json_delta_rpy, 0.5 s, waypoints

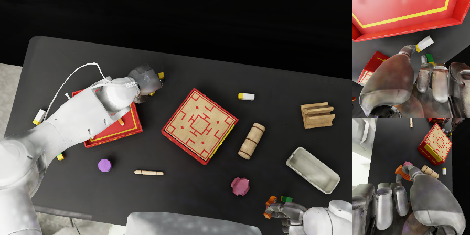R 212 -223 141, -5 80 -59, 44 55 71, 11, tips -44 -85 192, -42 -103 193, -26 -77 96, -8 -80 90, 10 -87 79. L 521 183 36, 11 9 -99, 89 -44 6, 29, tips -47 77 194, -46 113 194, -25 79 99, -6 81 93, 14 87 84. Camera 257 46 1030, 19 3 -98, 18 -98 0

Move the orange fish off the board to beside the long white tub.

{"right": {"position": {"x": 9.2, "y": -111.7, "z": -64.8}, "rotation": {"roll": -26.8, "pitch": 10.6, "yaw": -18.3}, "grip": 0.00, "thumb": {"thumb_x": -0.2, "thumb_y": 0.3, "thumb_z": 0.2}, "index": {"index_x": 0.0, "index_y": -0.1, "index_z": 0.0}}, "left": {"position": {"x": -0.1, "y": 0.1, "z": 0.0}, "grip": 0.32, "thumb": {"thumb_x": 0.1, "thumb_y": 0.2, "thumb_z": -0.1}, "index": {"index_x": 0.1, "index_y": -0.2, "index_z": -0.1}}}
